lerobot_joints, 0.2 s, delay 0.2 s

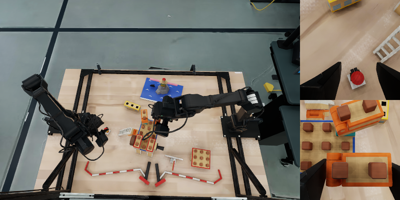R joints 6 102 92 -52 9 17, -17 -17 196, 11 47 -88, 97 -23 0, 63. L joints -46 64 33 -56 -41 -87, -36 269 97, 43 -50 -76, -76 -65 0, 42. Camera -307 13 1034, 42 1 -91, 2 -100 0
{"right_j1.pos": 6.4, "right_j2.pos": 102.5, "right_j3.pos": 92.3, "right_j4.pos": -52.2, "right_j5.pos": 9.5, "right_j6.pos": 16.9, "right_grip.pos": 79, "left_j1.pos": -46.0, "left_j2.pos": 64.3, "left_j3.pos": 32.8, "left_j4.pos": -56.3, "left_j5.pos": -41.0, "left_j6.pos": -87.1, "left_grip.pos": 53}

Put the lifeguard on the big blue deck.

{"right_j1.pos": 6.5, "right_j2.pos": 102.2, "right_j3.pos": 91.4, "right_j4.pos": -51.6, "right_j5.pos": 9.5, "right_j6.pos": 17.1, "right_grip.pos": 28, "left_j1.pos": -46.6, "left_j2.pos": 65.8, "left_j3.pos": 30.2, "left_j4.pos": -52.7, "left_j5.pos": -41.1, "left_j6.pos": -88.0, "left_grip.pos": 53}
